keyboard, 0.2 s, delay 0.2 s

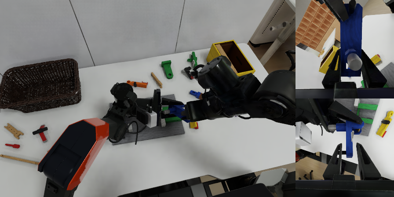R 117 469 229, -42 87 27, 89 33 33, 27. L 102 516 265, 100 1 -4, -3 77 -64, 30. Camera 671, 0 86 51, 100 0 0

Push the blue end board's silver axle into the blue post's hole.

R> a2 f5 w2 x1 L> x12
